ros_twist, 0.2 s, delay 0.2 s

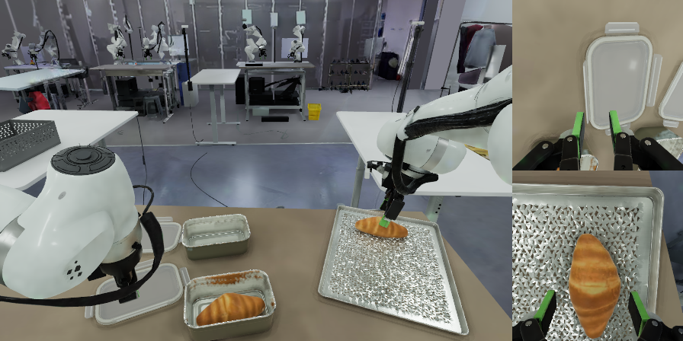R 660 -414 57, 9 24 -97, 93 -36 -1, 83. L 347 214 110, 30 14 -95, 85 41 32, 28. Camera -80 -44 573, 90 1 -44, 1 -100 -1

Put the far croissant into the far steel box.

right_twist: {linear: {x: 0.001, y: 0.000, z: -0.046}, angular: {x: 0.00, y: 0.00, z: 0.00}}
right_gripper: {position: 0.083}
left_twist: {linear: {x: 0.000, y: 0.000, z: 0.000}, angular: {x: 0.00, y: 0.00, z: 0.00}}
left_gripper: {position: 0.029}
